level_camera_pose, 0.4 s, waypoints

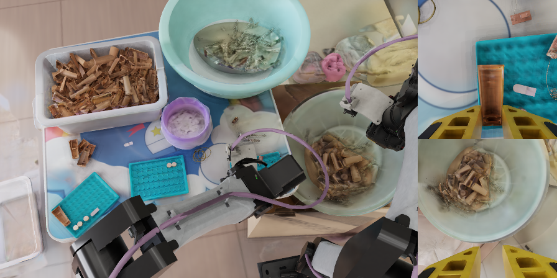R 345 676 302, 14 96 25, 56 -28 78, 17. L 74 822 229, -4 91 40, 99 -2 15, 16. Camera 857, 0 92 38, 100 0 0
R586669326514596525556472578017 L519706307496591540599498515016

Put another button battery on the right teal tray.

R590665329512594531557468576018 L519707310492589545598500518010
